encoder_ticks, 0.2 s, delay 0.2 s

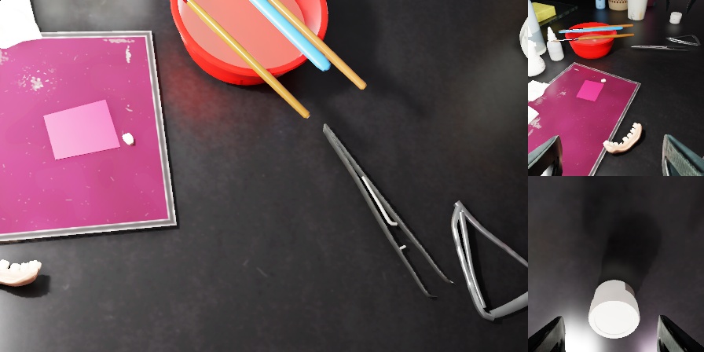R joints -30 106 72 -56 0 50, 289 -473 45, 1 0 -100, -98 -19 -1, 59. L joints -31 75 16 38 30 10, 242 65 116, 43 -85 -31, -89 -46 1, 65. Camera 3 3 713, 39 -25 -89, -15 -97 20
1712,3248,2868,1414,2044,2611,59,1692,2905,2233,2478,2388,2166,65

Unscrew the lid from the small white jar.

1715,3259,2846,1440,2044,2610,58,1692,2905,2233,2478,2388,2166,64
